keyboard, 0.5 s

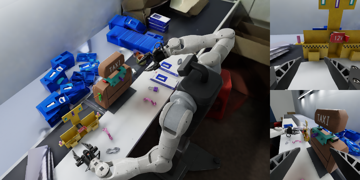R 51 945 985, -85 33 -40, -43 -1 90, 82. L -346 1180 523, -70 21 68, 70 0 72, 62. Camera 1227, 0 77 64, 100 0 0

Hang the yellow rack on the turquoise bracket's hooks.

L> a7 w7 x1
